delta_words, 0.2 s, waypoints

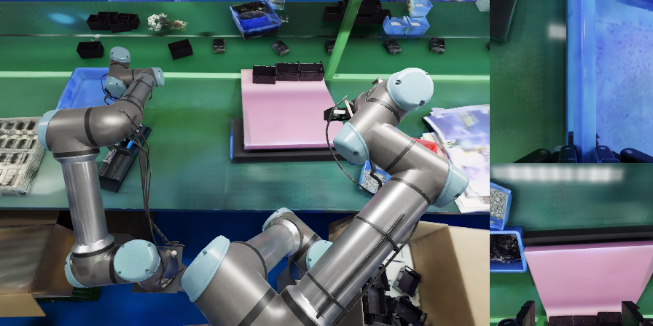R 293 615 494, -2 88 48, -100 -3 0, 87. L -635 989 907, -40 92 1, -92 -40 2, 15. Camera 1039, 0 87 49, 100 0 0

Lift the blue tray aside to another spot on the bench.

L down 3 near 2 tipaway 0 open 23
